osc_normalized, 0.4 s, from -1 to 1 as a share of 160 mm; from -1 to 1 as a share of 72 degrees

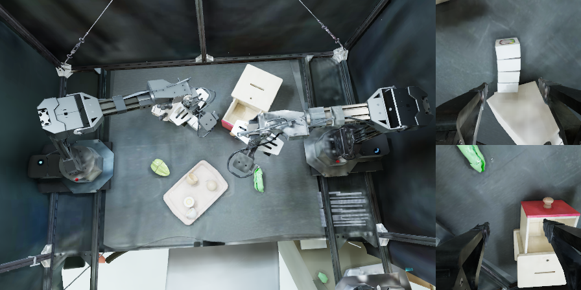R 6 -151 195, 1 -1 -100, 54 84 -1, 62. L 153 58 96, 0 0 -100, -69 72 0, 62. Camera -197 -21 1030, 24 -1 -97, -7 -100 0

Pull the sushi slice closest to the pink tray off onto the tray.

[0.000, 0.000, 0.000, 0.001, 0.000, 0.002, -1.00, 0.005, -0.008, -0.225, -0.005, -0.002, 0.000, -1.00]
